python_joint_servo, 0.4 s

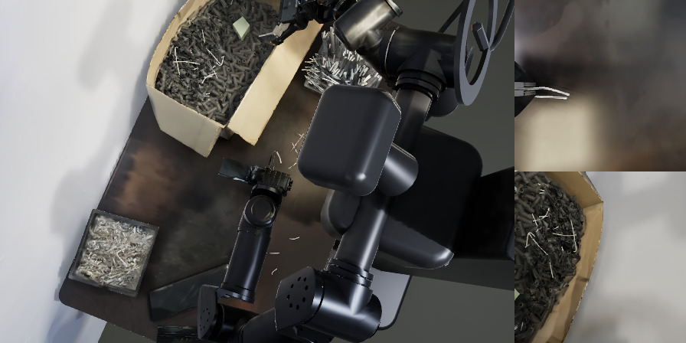R joints 22 -8 -24 -153 13 72 51, 355 -325 266, 79 23 -58, 26 -97 -2, 107. L joints -27 32 -85 -111 118 6 81, 188 24 21, 1 0 -100, 6 -100 0, 2. Camera 151 194 1356, 6 -15 -99, -93 -38 0
right.servo_j([0.388, -0.144, -0.414, -2.670, 0.231, 1.265, 0.884])
right.gripper.move(0.107)
left.servo_j([-0.476, 0.565, -1.486, -1.929, 2.059, 0.099, 1.421])
left.gripper.move(0.002)

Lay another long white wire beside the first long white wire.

left.servo_j([-0.496, 0.563, -1.520, -1.928, 2.073, 0.058, 1.411])
left.gripper.move(0.001)
